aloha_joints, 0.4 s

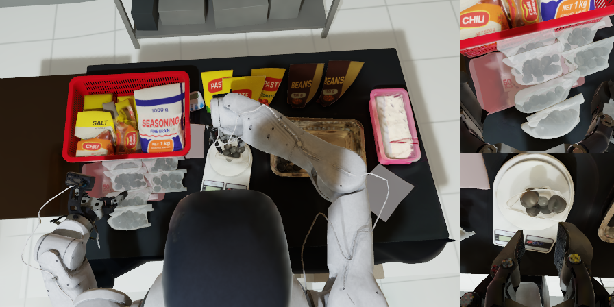R joints 3 -80 -7 -62 8 51 73, 498 -34 152, 8 0 -100, 5 -100 0, 34. L joints 110 -80 -123 -132 50 -30 -59, 355 349 195, 79 -22 -57, -25 -97 3, 120. Camera 75 -24 1262, 32 0 -95, -5 -100 -2
[1.914, -1.404, -2.144, -2.309, 0.881, -0.515, -1.037, 1.00, 0.055, -1.403, -0.122, -1.088, 0.134, 0.889, 1.281, 0.29]

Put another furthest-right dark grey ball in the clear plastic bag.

[1.914, -1.404, -2.144, -2.309, 0.881, -0.515, -1.037, 1.00, 0.172, -1.229, -0.186, -1.308, 0.212, 0.866, 1.260, 0.29]
